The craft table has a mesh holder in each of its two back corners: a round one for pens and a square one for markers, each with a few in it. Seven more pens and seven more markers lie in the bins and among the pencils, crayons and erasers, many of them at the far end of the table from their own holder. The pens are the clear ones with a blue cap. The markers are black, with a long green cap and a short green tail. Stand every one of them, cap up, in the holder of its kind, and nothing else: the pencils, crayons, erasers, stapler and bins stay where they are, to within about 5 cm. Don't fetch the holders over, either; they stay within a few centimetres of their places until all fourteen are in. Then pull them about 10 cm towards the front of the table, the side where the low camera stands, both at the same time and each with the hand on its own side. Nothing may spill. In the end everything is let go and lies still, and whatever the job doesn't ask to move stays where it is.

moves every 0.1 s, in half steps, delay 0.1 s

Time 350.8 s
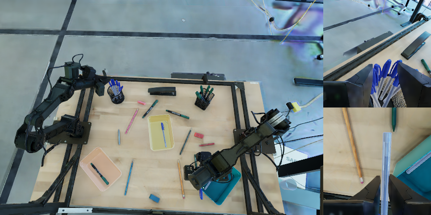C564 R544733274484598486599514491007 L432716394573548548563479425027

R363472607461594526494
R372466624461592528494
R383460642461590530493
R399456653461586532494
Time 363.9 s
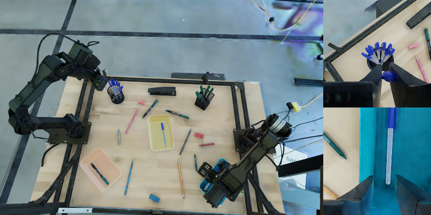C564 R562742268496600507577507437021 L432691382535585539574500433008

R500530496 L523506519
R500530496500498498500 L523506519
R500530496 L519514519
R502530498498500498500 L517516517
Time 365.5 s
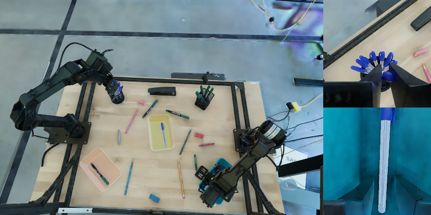C564 R563759267498600505578505438015 L439708387534585540574502433008

R500502502500500500490 L504528494504500504494
R500502502500500500494 L504528494504500504494
R502492500500500498494 L504530494504500504494
R502482500500500498494 L504528494506500504494
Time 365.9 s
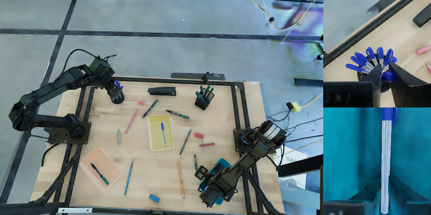C564 R563759267498600505578505438007 L440713385532584543573507432008

R500474500 L504530494
R498470500 L504528494504498504494
R500472500 L504530494504498504494
R498472498 L504530494506500504494
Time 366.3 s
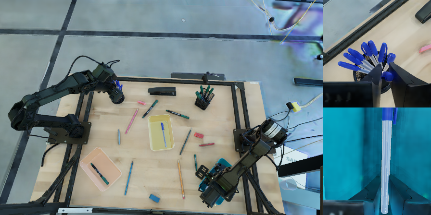C564 R563755267499600505578504438007 L441719384530583546574511433008

R498472498 L502530496504500504494
R500472500 L502528496504500504494
R500472500 L504526496504500504494
R500472500 L502526498
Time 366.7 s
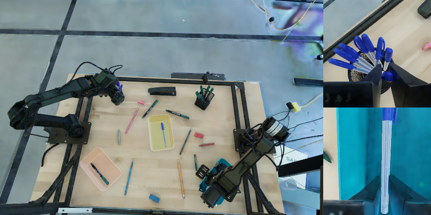C564 R562750267498600505578504438007 L441724383528582549573515433008

R498470498 L500522498
R500472498 L498518500
R498472498 L498512500
R500472500 L500506500
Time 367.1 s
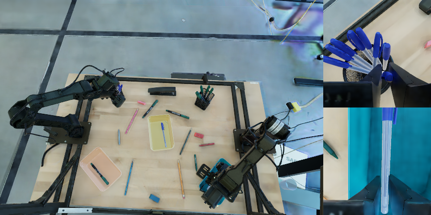C564 R562744267498600505578504438007 L442728383528582550573516433008

R498472500 L500504500500500500514
R498472500 L500502500500500500511
R500482500502454500494 L500502500500500502508
R500492498504408498494 L500500500
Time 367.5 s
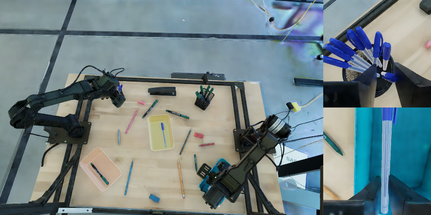C564 R562740267499600505581504441007 L442728383528582550573516434018

R500498498504384496494 L500490500
R498498500504388496494 L500480500
R500498500502432498494 L500482500
R500498500502438498494 L500484500
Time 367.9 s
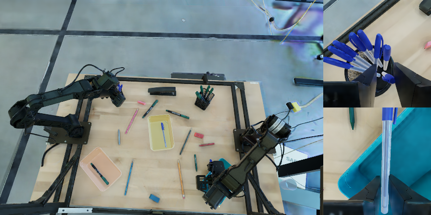C564 R563739267499600505599500514007 L442726383527582550573516433018

R500498498502428498494 L500484500
R500500500502426498494 L500482500
R498498500502434498494 L500484500500500500509
R500500500502436498494 L500484500500500500509
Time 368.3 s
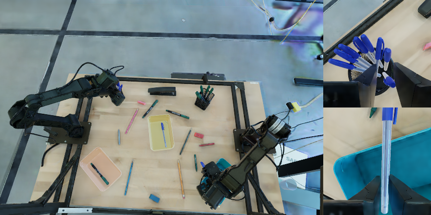C564 R563739268499600505586498551007 L442723383527582550573516433020

R500498500502436498494 L500486500500500500506
R500498500502448498494 L500488500
R496488500500458500494 L500482500
R492476500500462500494 L502478500
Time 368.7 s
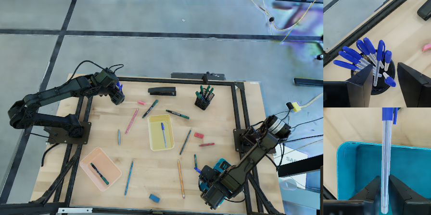C564 R563739268499600505557496582007 L442720383527582550573516433027

R492472500500462498494 L500476500
R490470498500460500494 L500474500
R494484500500476500494 L500484500
R498494500500490500494 L502494500
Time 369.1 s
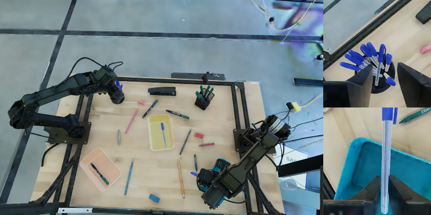C564 R561734269499600505537496593007 L442716383527582550573516433027

hold
hold
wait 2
R494500500
R482502501496498504494
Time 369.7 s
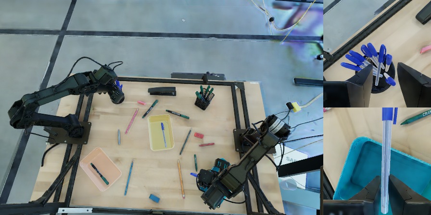C564 R561734269499600505535496594007 L442716383527582550573516434027

R464504504490498510494
R446506509487494515494
R431506515485492519494
R417504522485490525494
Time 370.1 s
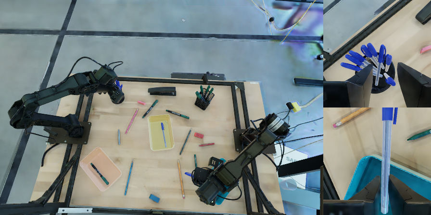C564 R553735270492600498533504594007 L442716383527582550573516433027

R405502533485490531494
R396496543488490537494
R393490557490490541494
R393484571496490542494
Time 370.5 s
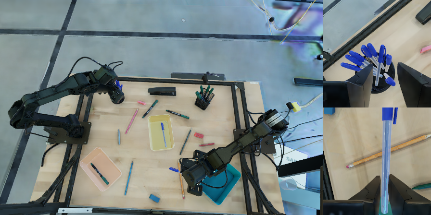C564 R531736279468594486522521595007 L442715383527582550573516433027

R396476583502492546494
R402470595508494548494
R413464604512494547494
R425460608518496547494
